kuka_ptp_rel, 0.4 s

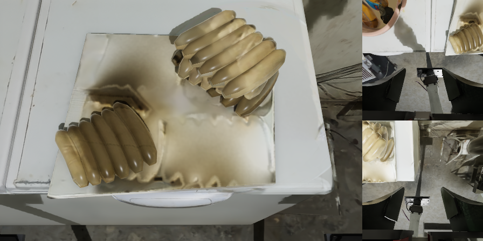R joints -12 85 111 -86 -6 -10, 279 -444 394, 50 1 -87, 1 -100 -1, 87. L joints 17 72 101 -92 8 16, 198 446 391, 48 0 -88, -2 -100 -1, 87. Camera -3 1 773, 38 -2 -93, 0 -100 2

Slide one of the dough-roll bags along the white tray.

R: PTP_REL {A1 1.84, A2 1.65, A3 -0.86, A4 2.42, A5 -3.87, A6 -3.92}
L: PTP_REL {A1 -4.33, A2 -0.68, A3 -6.58, A4 5.83, A5 0.56, A6 0.92}
L: GRIP(58.5)
